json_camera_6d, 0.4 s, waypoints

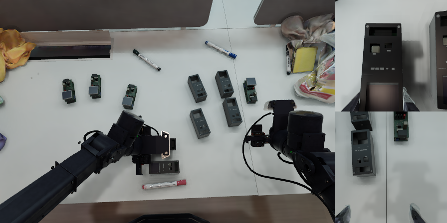R 288 51 645, -3 -22 97, 100 -3 2, 57. L -54 106 705, 42 11 90, 2 99 -13, 39. Camera 756, 1 -38 -93
{"right": {"position": [0.288, 0.051, 0.645], "rotation": [-0.025, -0.974, -0.225, 0.999, -0.031, 0.019], "gripper": 0.057}, "left": {"position": [-0.054, 0.106, 0.705], "rotation": [0.909, -0.070, -0.411, 0.016, 0.991, -0.133], "gripper": 0.039}}

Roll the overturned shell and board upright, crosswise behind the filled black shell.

{"right": {"position": [0.288, 0.052, 0.645], "rotation": [-0.025, -0.974, -0.224, 0.999, -0.030, 0.019], "gripper": 0.057}, "left": {"position": [-0.050, 0.125, 0.719], "rotation": [0.769, -0.260, -0.584, 0.038, 0.931, -0.363], "gripper": 0.000}}
